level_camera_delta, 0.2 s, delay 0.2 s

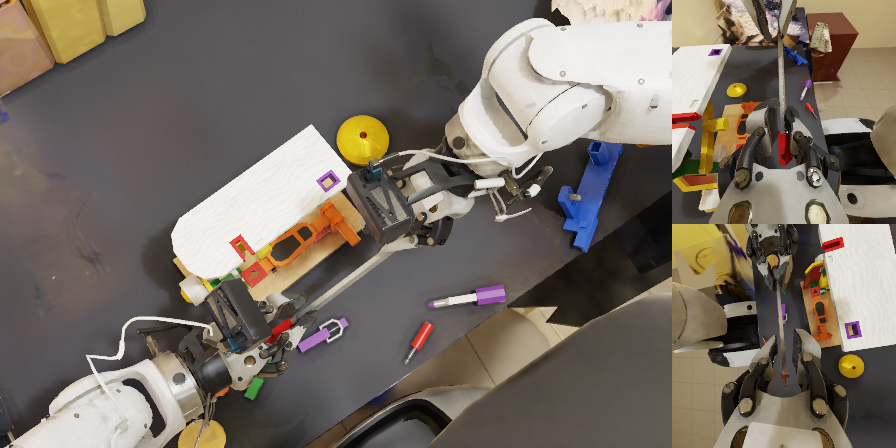R 50 774 197, -57 71 -41, -47 13 88, 20. L -35 826 125, 80 26 53, 55 0 -83, 6. Camera 1001, 0 96 27, 100 0 0

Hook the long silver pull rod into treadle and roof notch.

R495510491499492502501 L500500500500500500494
